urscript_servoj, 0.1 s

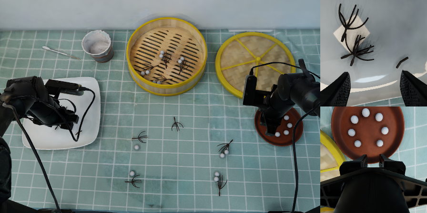R joints 3 100 -53 0 46 -72, 291 -277 52, 1 0 -100, -97 25 -1, 23. L joints 6 97 -50 -4 49 17, 272 316 62, -1 1 -100, -17 -98 -1, 54. Camera -1 0 855, 38 3 -92, 1 -100 -3
servoj([0.0457, 1.7539, -0.9248, -0.0085, 0.8073, -1.2587]) # right
rq_move(195) # right
servoj([0.0984, 1.6871, -0.8799, -0.0656, 0.8516, 0.3049]) # left
rq_move(118) # left

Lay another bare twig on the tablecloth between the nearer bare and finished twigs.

rq_move(197) # right
servoj([0.2246, 1.6804, -0.8787, -0.0661, 0.8535, 0.4815]) # left
rq_move(117) # left
